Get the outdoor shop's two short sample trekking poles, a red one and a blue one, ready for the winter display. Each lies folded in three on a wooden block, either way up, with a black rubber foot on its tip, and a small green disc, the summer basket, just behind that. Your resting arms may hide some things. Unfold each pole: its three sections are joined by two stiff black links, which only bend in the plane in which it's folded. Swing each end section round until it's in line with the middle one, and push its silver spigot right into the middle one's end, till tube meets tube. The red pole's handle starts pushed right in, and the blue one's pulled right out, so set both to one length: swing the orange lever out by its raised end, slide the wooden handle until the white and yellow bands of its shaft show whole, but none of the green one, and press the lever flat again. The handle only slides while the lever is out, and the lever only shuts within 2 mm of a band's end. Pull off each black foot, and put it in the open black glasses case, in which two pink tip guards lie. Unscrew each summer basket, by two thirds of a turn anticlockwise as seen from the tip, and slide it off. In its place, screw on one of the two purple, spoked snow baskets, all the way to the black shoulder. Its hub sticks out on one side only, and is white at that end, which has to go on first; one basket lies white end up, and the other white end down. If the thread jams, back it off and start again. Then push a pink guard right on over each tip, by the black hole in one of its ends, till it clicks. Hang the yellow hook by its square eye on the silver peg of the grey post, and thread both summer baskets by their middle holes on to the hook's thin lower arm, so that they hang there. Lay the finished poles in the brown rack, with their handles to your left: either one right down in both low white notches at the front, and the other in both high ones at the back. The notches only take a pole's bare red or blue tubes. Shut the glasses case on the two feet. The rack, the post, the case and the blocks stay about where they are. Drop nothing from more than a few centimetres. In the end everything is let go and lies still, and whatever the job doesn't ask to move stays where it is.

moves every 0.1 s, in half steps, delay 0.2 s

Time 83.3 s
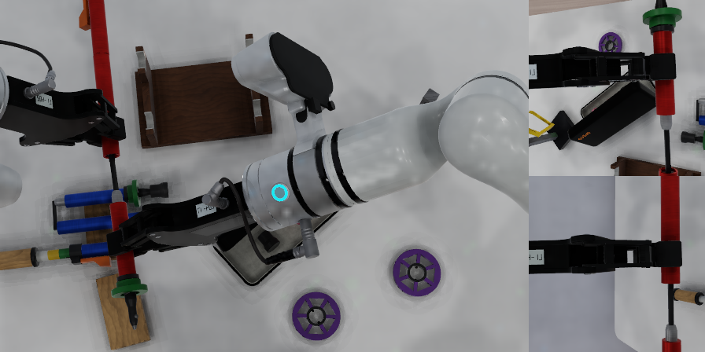C574 R465679285416551482550586505014e574644264 L463680311549587508414549486014e412613252

R499500524 L508498497
R499500522 L509498495
R499500522 L507498495
R499500520 L506498497
R500500516 L504498497
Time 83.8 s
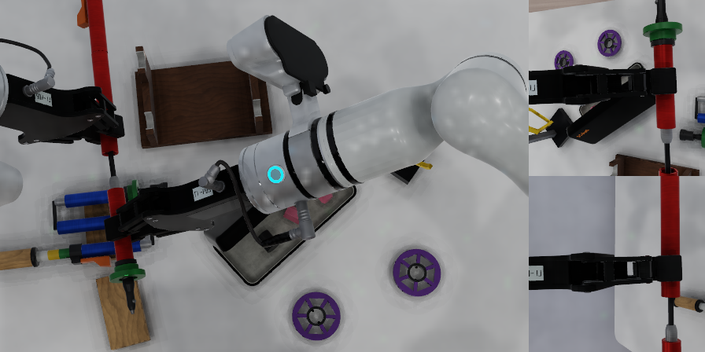C574 R465679289416551482550586505014e573642268 L463680312548587509414549486014e412613252

R501500510 L504498499
R501500508
R501500506
R501500506
R501500506
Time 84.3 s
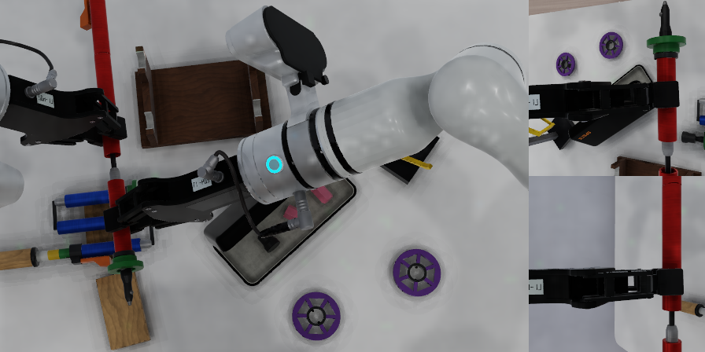C574 R465679290416551482551586505014e572641269 L463680311549587508414550486014e412613252

R501500506
R501500506
R501500506
R501500506
R501500506
R501500504
R501500504
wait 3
R499502508
R498502512
R498502516
R498502516
R498500514
R498500512
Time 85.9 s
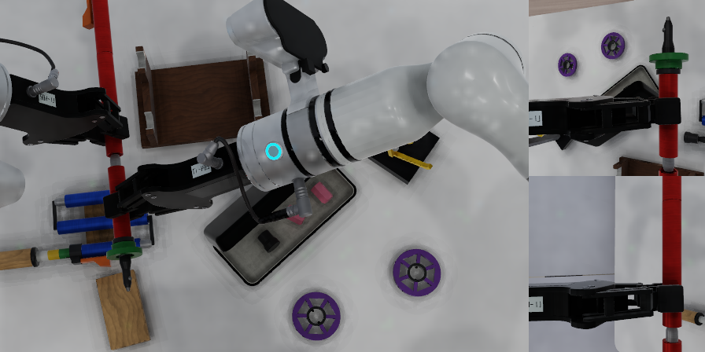C574 R464679294415551483551586506015e571640270 L464680311549587508414550487014e412613252

R499500508
R499500508
R499500510
R498500514
R498500512e498488512
